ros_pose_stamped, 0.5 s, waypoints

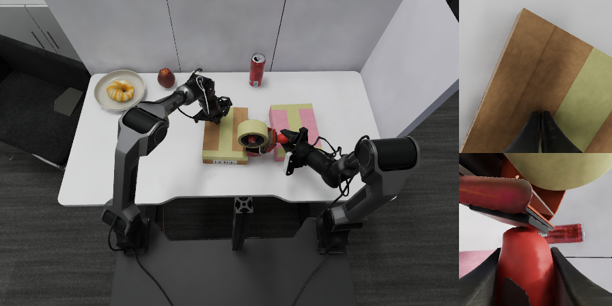R 285 -175 132, 76 56 -32, 41 -3 91, 33. L 391 54 73, 8 -18 -98, 40 -89 20, 0. Camera -187 14 934, 46 -1 -89, 0 -100 1
right_pose: {position: {x: 0.2846, y: -0.1752, z: 0.1316}, orientation: {x: 0.463, y: 0.668, z: 0.550, w: 0.189}}
right_gripper: {position: 0.0333}
left_pose: {position: {x: 0.3914, y: 0.0536, z: 0.0727}, orientation: {x: 0.973, y: 0.210, z: 0.022, w: 0.096}}
left_gripper: {position: 0.0000}

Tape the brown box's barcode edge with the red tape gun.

right_pose: {position: {x: 0.2749, y: -0.2020, z: 0.1588}, orientation: {x: 0.473, y: 0.673, z: 0.541, w: 0.177}}
right_gripper: {position: 0.0000}
left_pose: {position: {x: 0.3877, y: 0.0546, z: 0.0628}, orientation: {x: 0.974, y: 0.211, z: 0.011, w: 0.085}}
